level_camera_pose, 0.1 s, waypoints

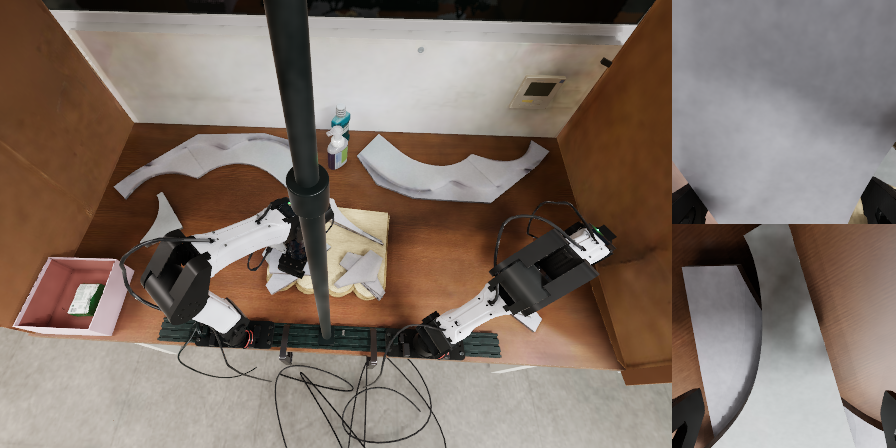R 532 858 299, 0 100 0, 82 0 -57, 83. L -96 826 337, 0 100 0, 38 0 92, 75. Camera 916, 0 87 48, 100 1 0
R633714325500600500582500443083 L476706334500600500538500592075

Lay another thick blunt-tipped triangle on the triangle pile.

R632722324500600499582499443083 L476711335500600500539500592035
